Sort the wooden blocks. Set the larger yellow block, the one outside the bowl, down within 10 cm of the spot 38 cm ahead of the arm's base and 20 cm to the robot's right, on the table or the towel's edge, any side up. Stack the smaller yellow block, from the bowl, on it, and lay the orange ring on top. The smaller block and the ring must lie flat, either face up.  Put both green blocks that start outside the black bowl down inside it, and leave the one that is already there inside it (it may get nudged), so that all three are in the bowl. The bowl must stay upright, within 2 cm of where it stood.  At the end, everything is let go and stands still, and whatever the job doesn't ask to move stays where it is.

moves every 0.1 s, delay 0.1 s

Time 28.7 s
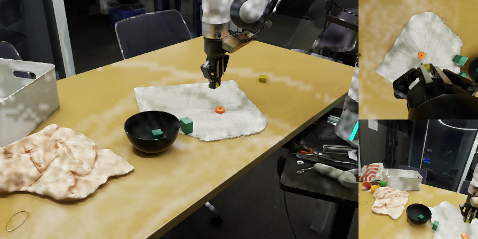C531 R534627518505600501437504422025e633501506

R532499535499493505490
R531499534499493505490
R531499534499494505490
R530500534499494505490
R530500535500493505490
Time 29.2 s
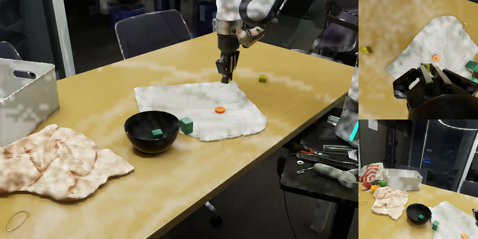C531 R547628533505600500446502416025e641499505

R530500535500493505490
R529500535500493505490
R529499535500494505490
R529499535500494505490
R529499535500494505490
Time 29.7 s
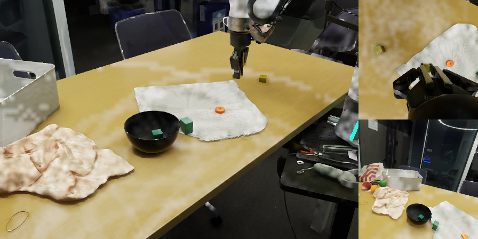C531 R558630545505600499453502412025e646499504

R528500535501493505490
R528500536501493505490
R528500536501494504490
R529501537502494504490
R529501538502494504490
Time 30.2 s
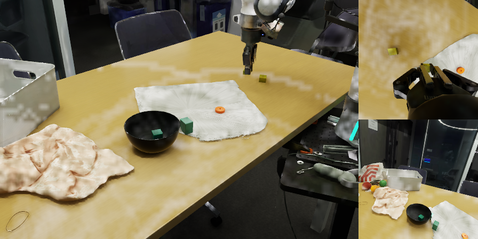C531 R570631558504600498461499408025e650498505

R529502539503493504490
R529503540503493504490
R529504540503493503490
R529506540503494503490
R528509540503494503490
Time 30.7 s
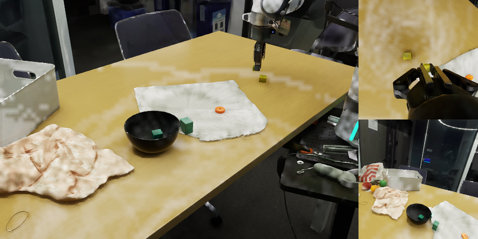C531 R583633572502600497470498405025e652498507

R526512538503494503490
R519512530503496502490
R513516524504497501490
R508518520504498501490
R506519518504499501490
